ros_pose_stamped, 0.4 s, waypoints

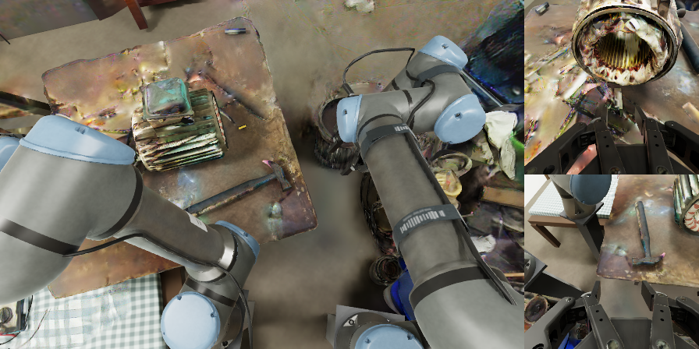R 390 -66 175, -43 48 -76, 83 55 -13, 60. L 373 522 81, 34 -57 -74, -86 -52 0, 42. Camera 76 2 975, 31 12 -94, 15 -99 -8
right_pose: {position: {x: 0.3896, y: -0.0660, z: 0.1746}, orientation: {x: -0.464, y: -0.816, z: -0.109, w: 0.327}}
right_gripper: {position: 0.0598}
left_pose: {position: {x: 0.3730, y: 0.5221, z: 0.0810}, orientation: {x: 0.812, y: -0.459, z: 0.312, w: 0.177}}
left_gripper: {position: 0.0416}

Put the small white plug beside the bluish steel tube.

right_pose: {position: {x: 0.3896, y: -0.0660, z: 0.1746}, orientation: {x: -0.465, y: -0.816, z: -0.109, w: 0.328}}
right_gripper: {position: 0.0599}
left_pose: {position: {x: 0.3941, y: 0.4868, z: 0.0203}, orientation: {x: 0.813, y: -0.460, z: 0.311, w: 0.175}}
left_gripper: {position: 0.0422}
